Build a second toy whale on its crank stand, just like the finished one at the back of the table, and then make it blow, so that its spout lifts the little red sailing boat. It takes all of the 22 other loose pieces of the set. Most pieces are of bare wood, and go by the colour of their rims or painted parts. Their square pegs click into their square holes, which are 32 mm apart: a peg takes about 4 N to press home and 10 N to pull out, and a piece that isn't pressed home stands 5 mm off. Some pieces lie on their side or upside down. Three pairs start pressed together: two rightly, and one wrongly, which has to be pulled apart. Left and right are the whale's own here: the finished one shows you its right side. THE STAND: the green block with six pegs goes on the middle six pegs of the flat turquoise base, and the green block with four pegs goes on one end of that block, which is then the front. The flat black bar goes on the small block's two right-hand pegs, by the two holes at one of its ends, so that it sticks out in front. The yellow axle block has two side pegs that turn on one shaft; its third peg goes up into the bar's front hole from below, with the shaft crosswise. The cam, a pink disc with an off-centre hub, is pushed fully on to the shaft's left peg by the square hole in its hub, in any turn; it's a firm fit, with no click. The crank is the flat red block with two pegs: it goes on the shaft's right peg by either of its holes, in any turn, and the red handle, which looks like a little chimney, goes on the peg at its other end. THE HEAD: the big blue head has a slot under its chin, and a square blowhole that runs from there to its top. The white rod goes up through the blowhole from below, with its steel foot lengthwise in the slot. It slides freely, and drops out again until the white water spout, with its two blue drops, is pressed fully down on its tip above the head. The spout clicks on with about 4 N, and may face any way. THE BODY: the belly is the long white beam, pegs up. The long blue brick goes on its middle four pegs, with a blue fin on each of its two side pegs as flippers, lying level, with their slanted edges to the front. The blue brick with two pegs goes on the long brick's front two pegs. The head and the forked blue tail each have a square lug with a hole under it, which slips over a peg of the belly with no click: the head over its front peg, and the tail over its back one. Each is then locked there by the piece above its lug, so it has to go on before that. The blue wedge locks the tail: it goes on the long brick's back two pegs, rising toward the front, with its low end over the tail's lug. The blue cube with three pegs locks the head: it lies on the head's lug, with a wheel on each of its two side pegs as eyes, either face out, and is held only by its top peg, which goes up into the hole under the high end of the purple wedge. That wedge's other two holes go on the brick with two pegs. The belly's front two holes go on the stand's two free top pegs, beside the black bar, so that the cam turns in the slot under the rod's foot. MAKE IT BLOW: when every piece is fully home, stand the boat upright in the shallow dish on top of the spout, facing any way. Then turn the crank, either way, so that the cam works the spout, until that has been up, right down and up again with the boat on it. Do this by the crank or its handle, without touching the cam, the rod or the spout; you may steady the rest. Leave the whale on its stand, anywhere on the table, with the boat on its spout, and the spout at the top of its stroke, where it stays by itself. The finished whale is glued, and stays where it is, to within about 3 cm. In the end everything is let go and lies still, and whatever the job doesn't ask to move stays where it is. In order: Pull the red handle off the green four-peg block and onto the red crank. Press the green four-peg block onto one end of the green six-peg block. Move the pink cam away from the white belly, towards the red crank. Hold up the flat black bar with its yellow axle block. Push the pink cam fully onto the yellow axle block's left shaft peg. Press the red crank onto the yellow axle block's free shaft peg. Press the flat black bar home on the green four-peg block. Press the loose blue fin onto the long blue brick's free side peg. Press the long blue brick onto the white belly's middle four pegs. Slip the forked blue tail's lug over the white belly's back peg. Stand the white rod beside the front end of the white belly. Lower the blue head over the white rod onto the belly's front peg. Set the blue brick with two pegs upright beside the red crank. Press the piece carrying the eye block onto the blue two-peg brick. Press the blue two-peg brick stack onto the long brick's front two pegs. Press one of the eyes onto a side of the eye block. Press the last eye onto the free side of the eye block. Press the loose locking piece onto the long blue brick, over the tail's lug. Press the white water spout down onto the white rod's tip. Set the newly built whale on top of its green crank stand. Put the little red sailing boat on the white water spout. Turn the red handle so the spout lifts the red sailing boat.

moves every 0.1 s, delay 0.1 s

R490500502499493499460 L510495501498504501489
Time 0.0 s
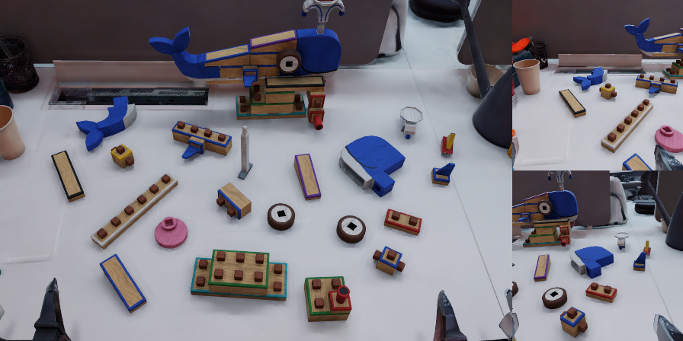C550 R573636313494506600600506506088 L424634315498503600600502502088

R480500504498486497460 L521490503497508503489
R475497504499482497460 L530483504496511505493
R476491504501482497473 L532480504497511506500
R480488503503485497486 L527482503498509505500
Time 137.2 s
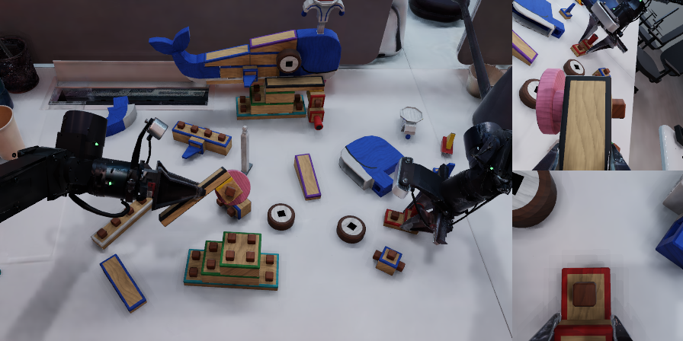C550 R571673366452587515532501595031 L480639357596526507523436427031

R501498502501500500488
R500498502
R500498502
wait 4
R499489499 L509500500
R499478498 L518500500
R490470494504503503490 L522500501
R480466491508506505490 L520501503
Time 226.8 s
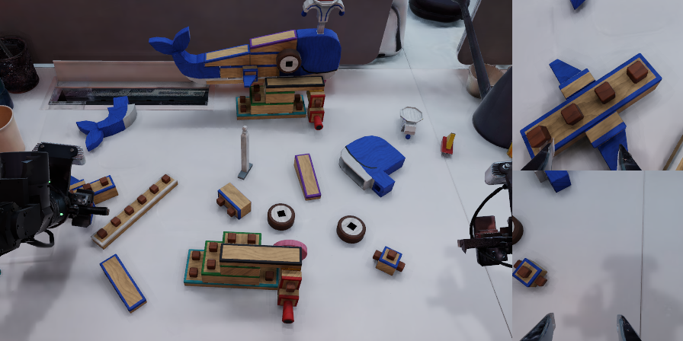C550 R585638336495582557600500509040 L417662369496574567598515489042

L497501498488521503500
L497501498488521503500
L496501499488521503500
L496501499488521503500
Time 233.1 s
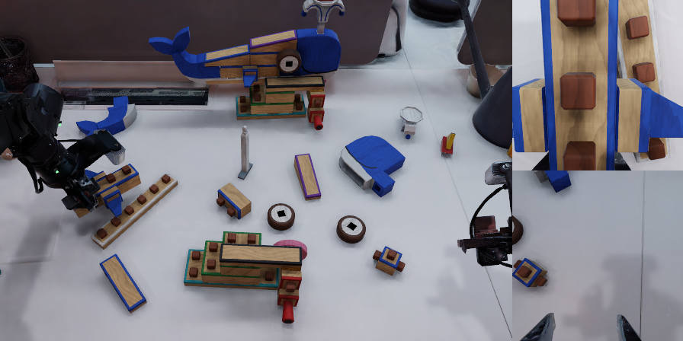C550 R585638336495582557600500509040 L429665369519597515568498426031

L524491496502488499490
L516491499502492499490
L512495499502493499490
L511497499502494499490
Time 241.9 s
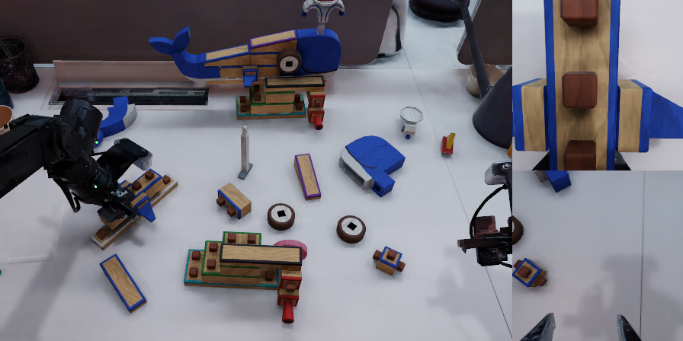C550 R585638336495582557600500509040 L440668366517596521579499439031

L500505500
L500504500
L500505500
L500506501
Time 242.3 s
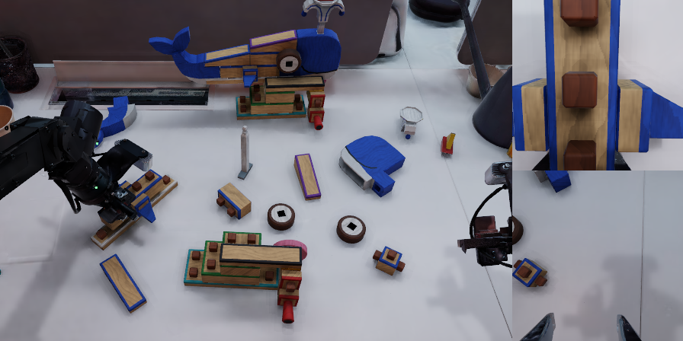C550 R585638336495582557600500509040 L440669366517596521579499439031

L500506502
L501507502
L500507501
L500506500
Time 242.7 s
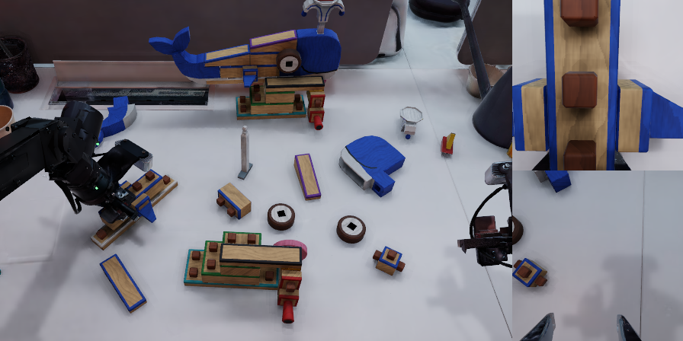C550 R585638336495582557600500509040 L440669366517596521579499439031

L500505500
L500505500
L500505500
L500504500
L500503500
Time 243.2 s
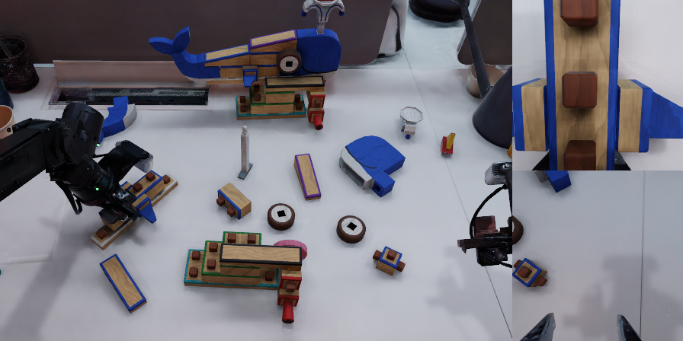C550 R585638336495582557600500509040 L440670367517596521579499439031

hold
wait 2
L497513491496500502490
L494526483492500504490
L493530480490499504490
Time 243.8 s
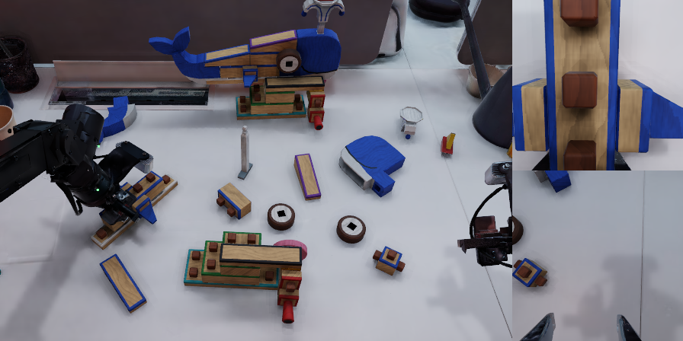C550 R585638336495582557600500509040 L440670367518596522579499439031

L490538472485499506490
L487547463481499508490
L487543465482499508490
L488540468483499508490
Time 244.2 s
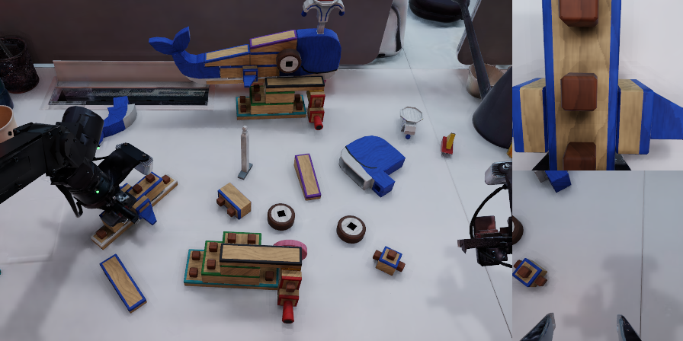C550 R585638336495582557600500509040 L440671367518596522579499439031

L491527477488499506490
L495514487494500504490
L500500500500500500490
L500500500
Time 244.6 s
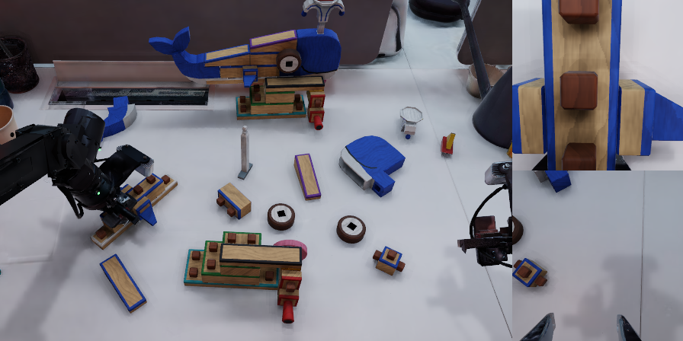C550 R585638336495582557600500509040 L440672366517596521579499439031

L500503498
L500503498
L500503498
L500503498
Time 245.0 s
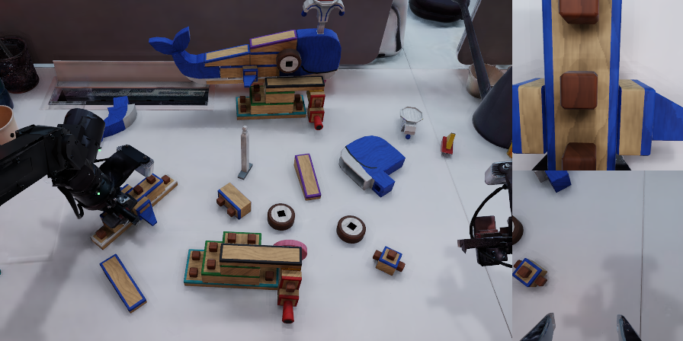C550 R585638336495582557600500509040 L440672366517596521579499439031

L500503498499500500514
L500503498499500500509
L500502498498500500506
hold
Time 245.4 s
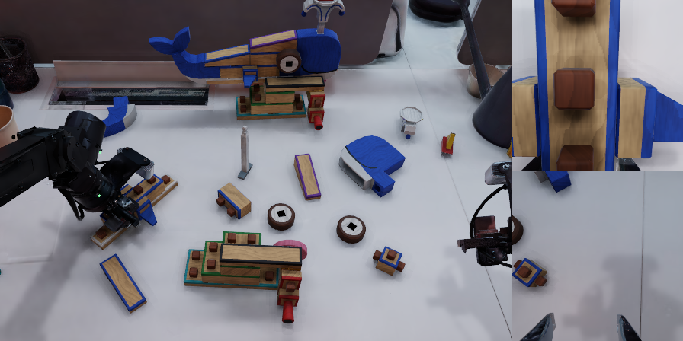C550 R585638336495582557600500509040 L439674366517596520579499439040

hold
hold
L498489498
L496479496
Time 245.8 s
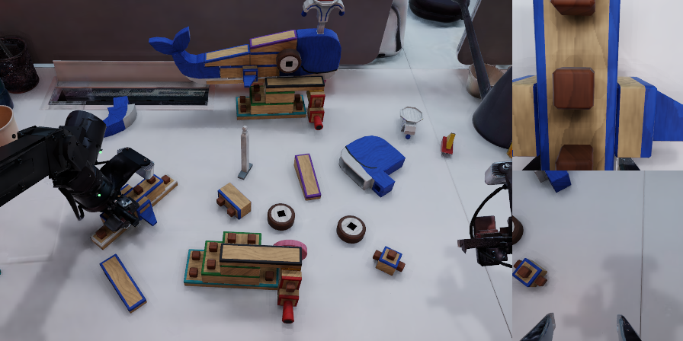C550 R585638336495582557600500509040 L439673365517597519579498439040

L494467499504495499500
L492460503508490499500
L489465515510485498500
L486473524510482498500
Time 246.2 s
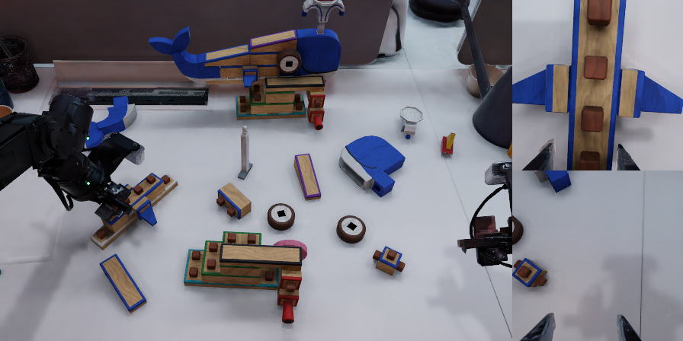C550 R585638336495582557600500509040 L437661367516595528584501446040

L482482532511481498500
L481487536512482498500
L488494525508488499500
L488497525507488498500
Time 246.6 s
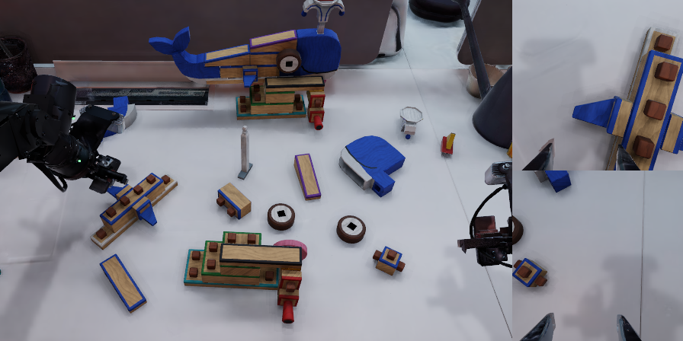C550 R585638336495582557600500509040 L431656377511590542594504465040

L485497532509486498500
L488497525507489499500
L485498526508488499500
L484497532510485498500
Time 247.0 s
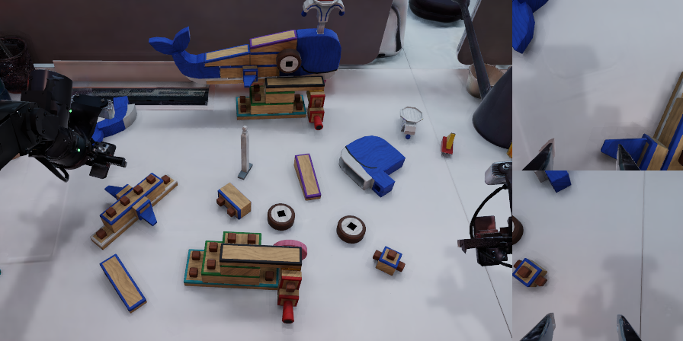C550 R585638336495582557600500509040 L427656386507587549598504479040

L488498526508489499500
L487500526508488499500
L484501531510485498500
L487501525508488499500
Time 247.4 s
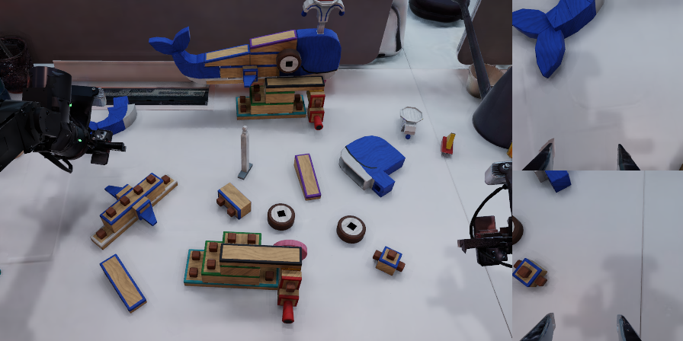C550 R585638336495582557600500509040 L422658396500581558600504494040

L487506521508488499500
L489509523509487499500
L490510521509488499500
L491510516507490499500
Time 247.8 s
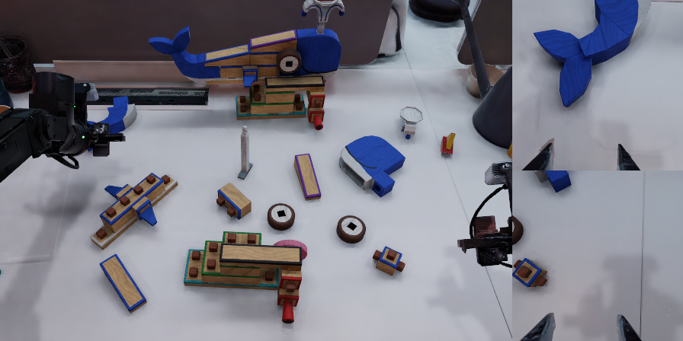C550 R585638336495582557600500509040 L418663402492577563600502509040

L493507515507491499500
L494508513506492500500
L496507511505493500500
L498501509505495500500
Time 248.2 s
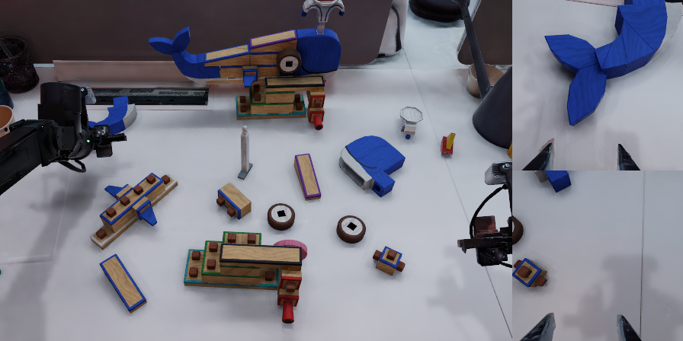C550 R585638336495582557600500509040 L416667406487574566598501518040

L498500508503497500500
L498501508503498501500
L497502508
L497502508
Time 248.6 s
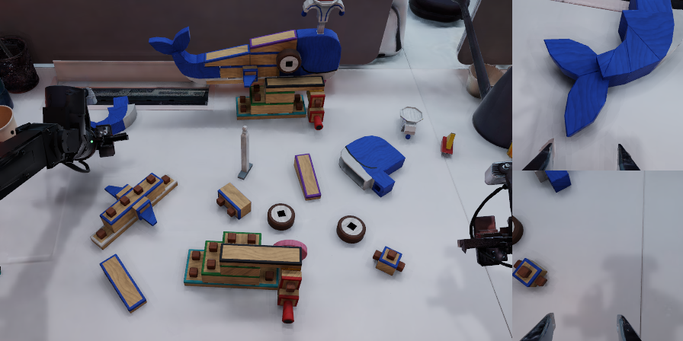C550 R585638336495582557600500509040 L416669408486573567598500520040

L497500508
L497498506
L498497505
L498496504
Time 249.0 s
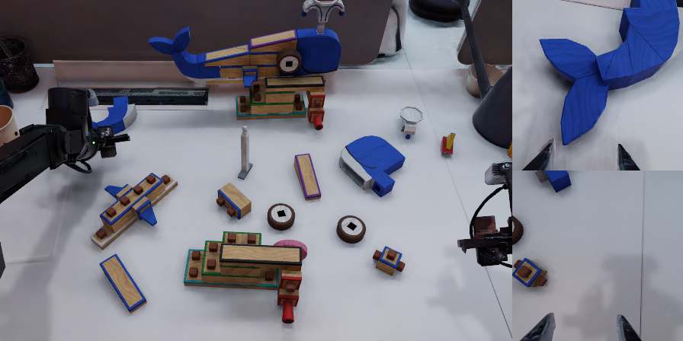C550 R585638336495582557600500509040 L416670409486573567598500520040

L498496503
L498496503
L498496503
L498497502
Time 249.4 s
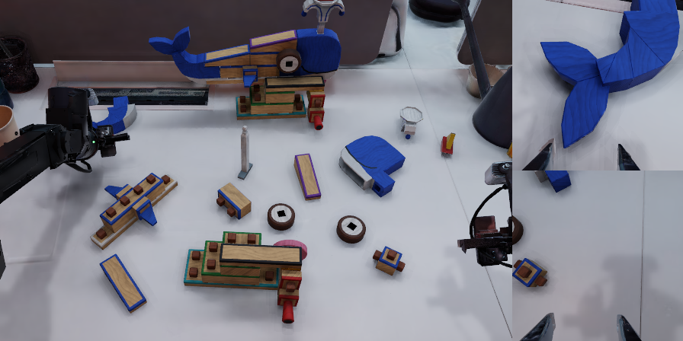C550 R585638336495582557600500509040 L415670409486572568598500520040

L499498502
hold
hold
hold
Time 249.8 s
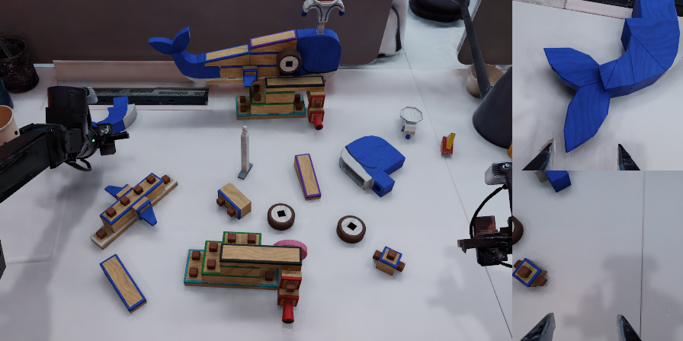C550 R585638336495582557600500509040 L415669410485571568598501521040

hold
L499501505
L498501510
L498507510
L499512508
L499512505
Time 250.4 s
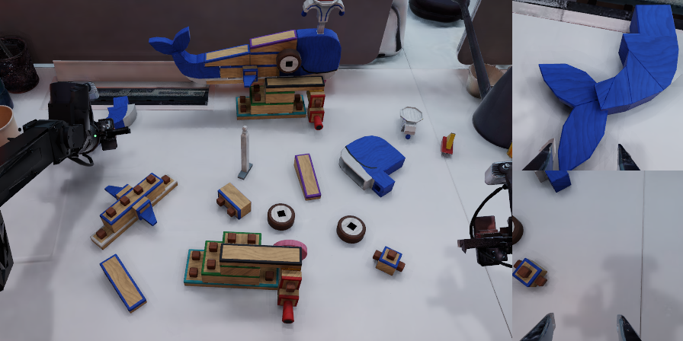C550 R585638336495582557600500509040 L415671415485571569598500521040

L499509504
L499506505
L499506505
L500506502
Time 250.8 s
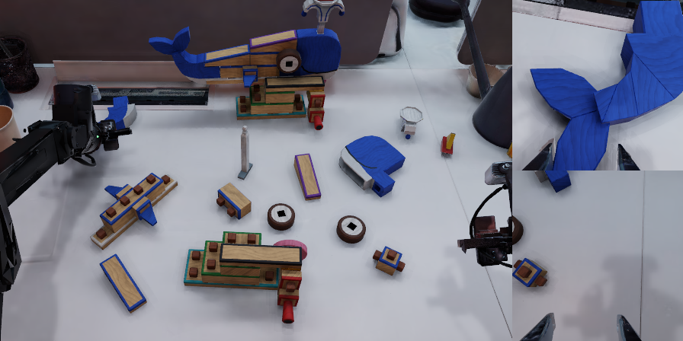C550 R585638336495582557600500509040 L414673417485571569598500521040

L500507501
L500506503
L500505503
L500504500
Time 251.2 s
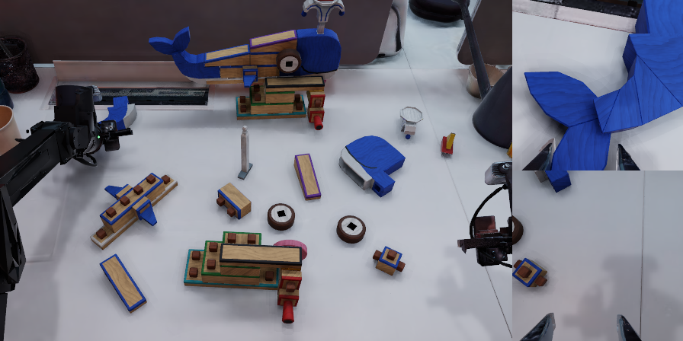C550 R585638336495582557600500509040 L414675418485571569598500521040

L501502499
hold
L501501499
L501501499
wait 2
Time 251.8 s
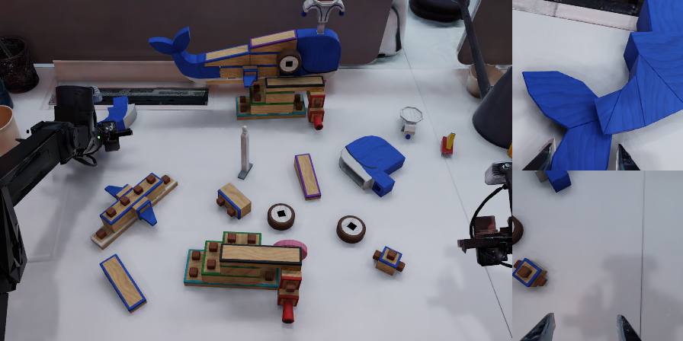C550 R585638336495582557600500509040 L414675418485571569598500521040

hold
hold
L500500500500500499477
L500500500500500499477
